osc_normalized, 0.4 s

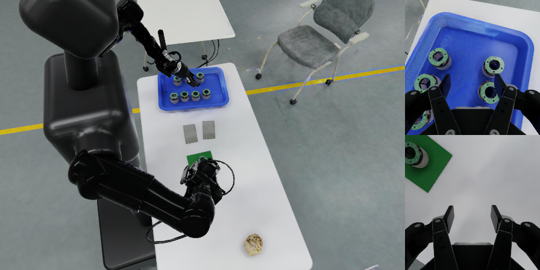R 307 -160 125, 20 15 -97, 60 -80 0, 60. L 387 443 107, 60 10 -80, 17 -99 0, 71. Camera 169 -536 1146, 14 52 -84, 97 -25 0

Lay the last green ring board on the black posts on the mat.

done
